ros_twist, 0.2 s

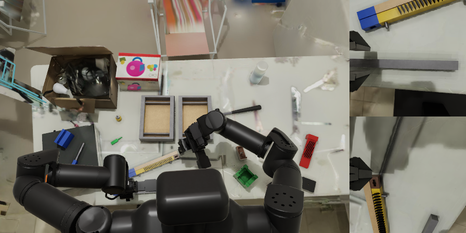R 304 2 49, -11 33 -94, -33 88 34, 0. L 139 231 47, 1 -1 -100, -100 -5 -1, 33. Camera 36 23 1308, 33 0 -94, -3 -100 -1

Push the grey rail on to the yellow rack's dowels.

right_twist: {linear: {x: 0.000, y: 0.000, z: 0.000}, angular: {x: 0.00, y: 0.00, z: 0.00}}
right_gripper: {position: 0.000}
left_twist: {linear: {x: -0.015, y: 0.012, z: -0.006}, angular: {x: 0.04, y: 0.01, z: -0.04}}
left_gripper: {position: 0.032}
